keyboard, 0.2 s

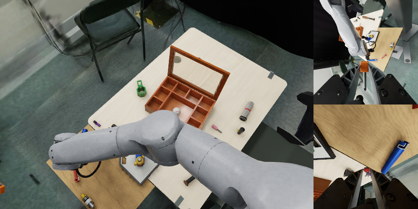R -252 849 291, 3 89 45, -100 1 4, 16. L -377 539 67, 47 67 57, -20 71 -67, 18. Camera 902, 0 88 47, 100 0 0

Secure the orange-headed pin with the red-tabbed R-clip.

R> x16 L> x18
